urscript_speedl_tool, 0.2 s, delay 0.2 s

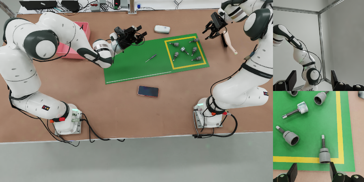R 588 919 794, -44 89 -7, -23 -4 97, 60. L 46 653 601, 82 -54 17, -53 -84 -11, 64. Camera 1018, 1 95 31, 100 -1 0

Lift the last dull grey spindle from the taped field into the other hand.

speedl(in_tool([-0.012, 0.026, -0.004, 0.00, 0.00, 0.00]), a=5) # right
rq_move(84) # right
speedl(in_tool([0.000, 0.000, 0.000, 0.00, 0.00, 0.00]), a=5) # left
rq_move(73) # left
